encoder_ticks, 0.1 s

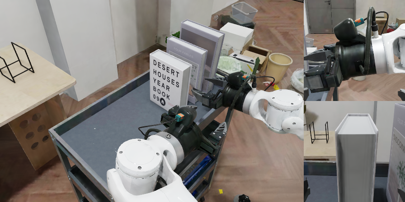R joints -74 -82 52 -105 25 30 -43, 562 -17 181, 98 5 -18, 5 -100 -1, 76. L joints 50 -28 -50 -85 -58 4 -73, 430 142 239, 5 -98 -18, -100 -5 0, 77. Camera 219 536 678, 53 -52 -67, -69 -72 0
1211,1112,2641,854,2328,2388,1558,76,2613,1726,1483,1076,1386,2095,1214,77

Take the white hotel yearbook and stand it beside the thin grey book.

1192,1114,2643,826,2317,2402,1558,78,2613,1726,1483,1076,1386,2095,1214,78
